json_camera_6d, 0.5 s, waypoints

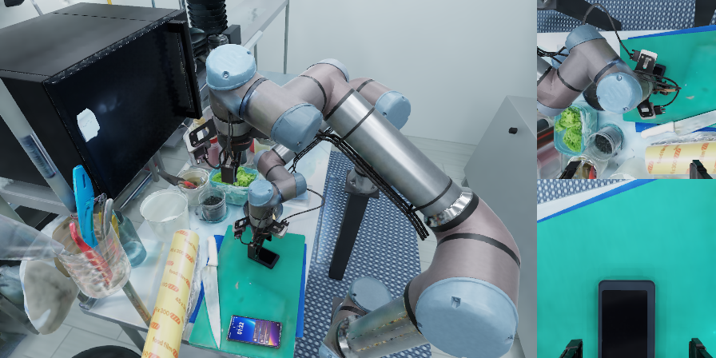R -23 258 1105, 0 73 68, -51 59 -63, 87. L -77 -36 728, -7 44 90, -21 87 -44, 88. Camera 1023, 0 -74 -68
{"right": {"position": [-0.023, 0.258, 1.105], "rotation": [0.863, 0.345, -0.369, -0.505, 0.589, -0.631], "gripper": 0.087}, "left": {"position": [-0.077, -0.036, 0.728], "rotation": [0.976, 0.215, -0.029, -0.205, 0.872, -0.444], "gripper": 0.088}}

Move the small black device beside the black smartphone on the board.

{"right": {"position": [-0.019, 0.294, 1.145], "rotation": [0.863, 0.345, -0.369, -0.505, 0.587, -0.633], "gripper": 0.087}, "left": {"position": [-0.077, -0.036, 0.728], "rotation": [0.976, 0.214, -0.029, -0.205, 0.872, -0.444], "gripper": 0.088}}
